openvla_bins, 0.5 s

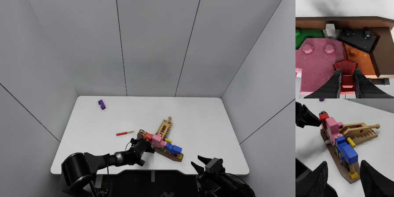R 238 303 737, -56 -27 78, 79 -45 41, 38. L -6 256 900, 30 -3 95, -89 -36 27, 14. Camera 970, 2 -63 -77

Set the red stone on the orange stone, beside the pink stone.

128 128 128 128 128 128 100 129 126 130 128 128 128 0
